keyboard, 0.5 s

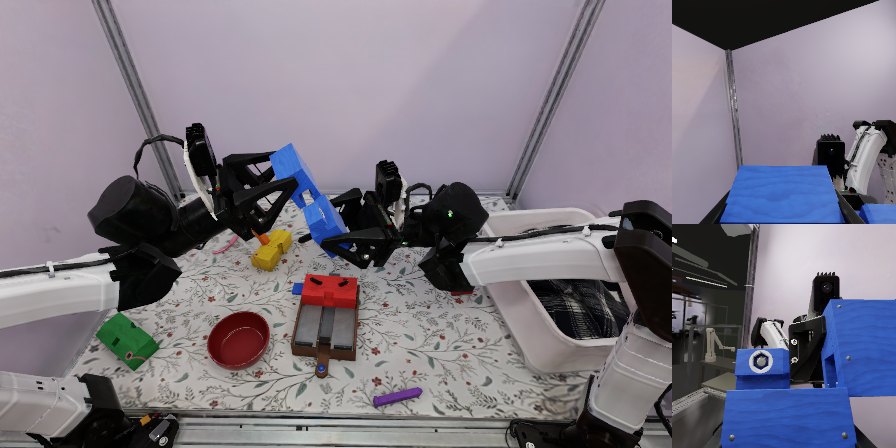R -18 283 332, -89 -32 -31, -29 -13 95, 60. L -72 218 370, 87 -44 22, 30 12 -95, 60. Camera 649, 0 64 77, 100 1 0

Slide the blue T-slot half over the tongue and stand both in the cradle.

R> x40 L> r1 s1 x41
